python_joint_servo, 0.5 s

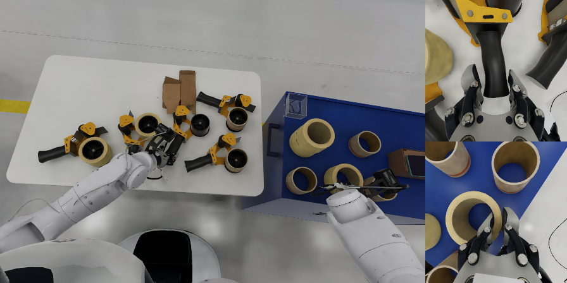R joints -49 20 15 -100 63 29 -16, 243 -734 197, 30 -61 -74, -92 -38 -5, 16. L joints 53 -90 -35 -71 64 14 -43, 430 -121 39, 47 -46 -76, -59 -80 12, 54. Camera 154 -205 934, 34 -8 -94, -3 -100 8
right.servo_j([-0.861, 0.356, 0.261, -1.743, 1.102, 0.504, -0.280])
right.gripper.move(0.016)
left.servo_j([0.929, -1.576, -0.611, -1.239, 1.109, 0.240, -0.744])
left.gripper.move(0.054)

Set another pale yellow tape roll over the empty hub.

right.servo_j([-0.850, 0.431, 0.292, -1.790, 1.103, 0.526, -0.232])
right.gripper.move(0.000)
left.gripper.move(0.013)
